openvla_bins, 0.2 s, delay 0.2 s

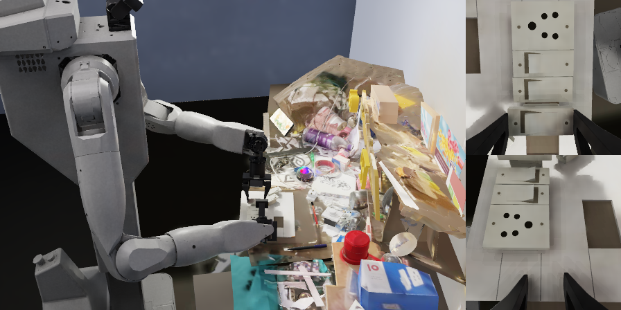R 98 263 1900, 4 15 99, 100 3 -5, 31. L 84 162 2000, -3 97 25, -100 -5 5, 55. Base. Camera 1307, 0 -83 -56

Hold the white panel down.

128 127 128 128 128 128 87 129 130 129 127 128 126 124 128 128 128
